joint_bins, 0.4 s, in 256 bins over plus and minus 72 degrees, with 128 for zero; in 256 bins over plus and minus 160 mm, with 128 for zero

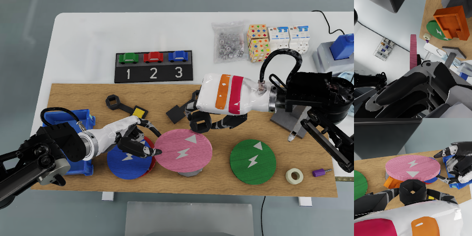R joints 64 -27 30 74 -112 16 38, 378 15 296, -25 38 -89, 14 92 36, 44, tips -25 113 190, -27 174 197, -32 130 140, -50 131 138, -69 135 136. L joints -52 52 -19 -111 21 6 36, 339 103 244, -16 -92 -36, 87 5 -50, 39, tips 25 118 191, 27 176 196, 33 132 139, 50 134 137, 68 137 135. Camera 174 23 875, 34 7 -94, 9 -100 -4

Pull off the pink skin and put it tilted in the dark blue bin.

128 128 128 128 128 128 128 0 128 128 128 128 128 128 128 128 128 128 128 128 128 128 128 122 128 137 127 126 132 125 0 127 138 125 127 118 125 128 128 128 128 128 128 128 128 128
